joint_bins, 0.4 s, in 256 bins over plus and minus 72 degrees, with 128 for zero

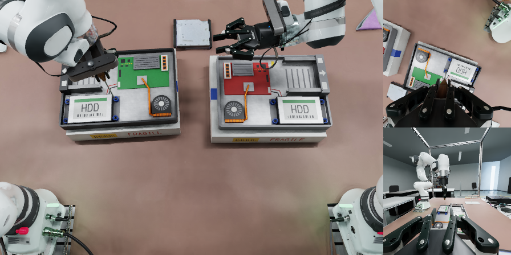R joints -4 21 30 -123 93 108 -141, 446 -56 301, -17 98 -5, 99 17 -1, 39. L joints -35 -17 1 -141 -1 124 124, 365 288 260, -2 1 -100, -40 92 1, 24. Camera -95 19 1042, 35 0 -94, 0 -100 0

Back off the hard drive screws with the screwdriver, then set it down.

128 128 128 128 128 128 128 116 128 129 128 127 128 130 128 0
